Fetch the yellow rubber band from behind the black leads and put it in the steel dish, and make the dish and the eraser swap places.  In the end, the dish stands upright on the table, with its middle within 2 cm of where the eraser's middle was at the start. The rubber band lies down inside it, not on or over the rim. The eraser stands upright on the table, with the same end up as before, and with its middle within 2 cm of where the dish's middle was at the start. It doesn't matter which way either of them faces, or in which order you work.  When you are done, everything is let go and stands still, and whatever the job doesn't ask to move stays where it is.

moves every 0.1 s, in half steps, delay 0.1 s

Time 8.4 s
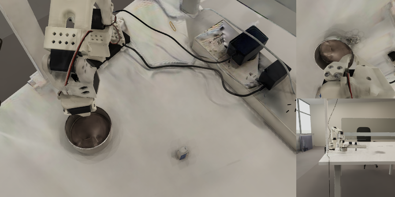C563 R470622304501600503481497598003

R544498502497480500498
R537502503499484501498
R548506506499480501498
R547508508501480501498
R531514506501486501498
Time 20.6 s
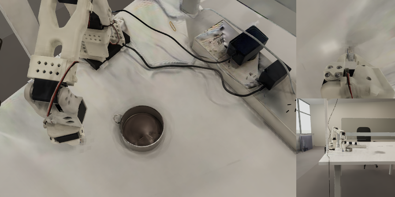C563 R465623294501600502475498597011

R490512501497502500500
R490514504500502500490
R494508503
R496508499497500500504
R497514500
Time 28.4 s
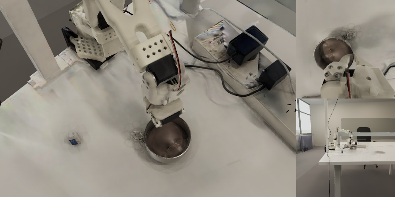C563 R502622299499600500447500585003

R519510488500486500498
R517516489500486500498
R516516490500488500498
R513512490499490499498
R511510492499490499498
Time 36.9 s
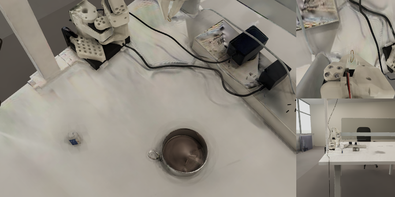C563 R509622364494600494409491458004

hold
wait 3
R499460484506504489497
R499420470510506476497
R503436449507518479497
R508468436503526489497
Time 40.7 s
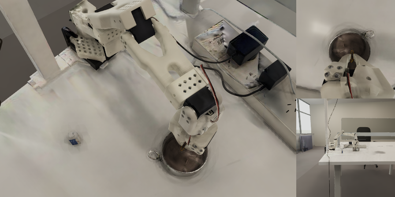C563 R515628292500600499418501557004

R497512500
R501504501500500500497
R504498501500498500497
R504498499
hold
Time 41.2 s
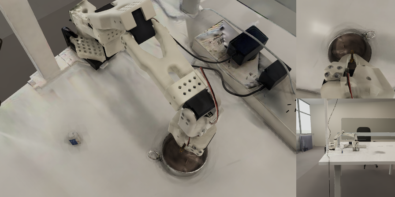C563 R515629291501600498418502557004

hold
hold
hold
hold
hold
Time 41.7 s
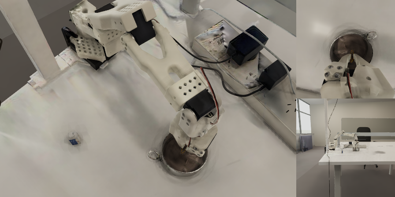C563 R515629291501600498418502557004

hold
R499500501500500500515
R499500501500500500515
R500498500500500500512
hold
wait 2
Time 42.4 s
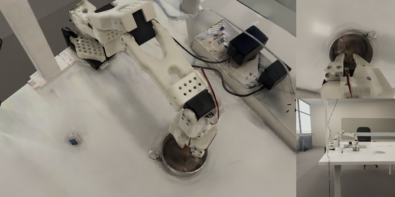C563 R515629291501600498418502557017

hold
R500490500
R499480499
R501452499493500496500
R504430499489500491500
R490420518482500487500
R471428539480500486500
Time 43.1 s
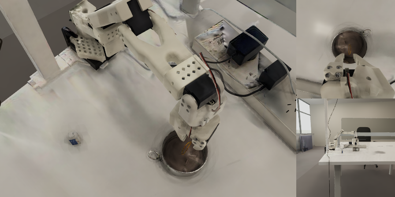C563 R514619292503600495418505557017

R477458531487500490500
R491490511
hold
hold
hold
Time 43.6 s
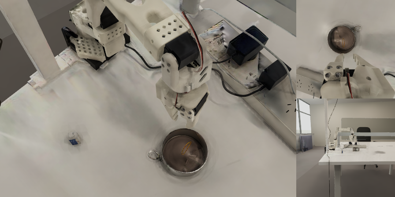C563 R511612297507599489418513556017

hold
hold
hold
hold
hold
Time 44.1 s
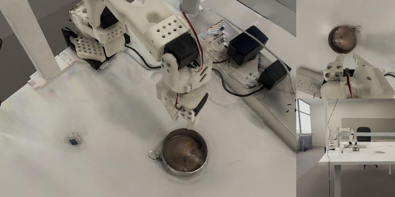C563 R511612297508599488418513556017

hold
hold
hold
hold
hold
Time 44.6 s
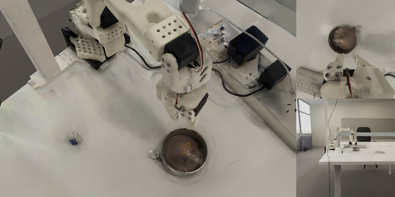C563 R511612297508599488418514556017

hold
hold
hold
hold
hold
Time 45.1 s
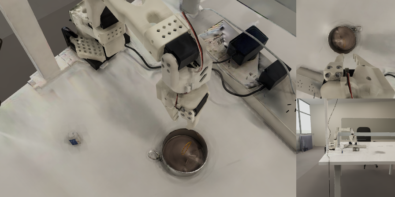C563 R511612297508599488418514556017

done
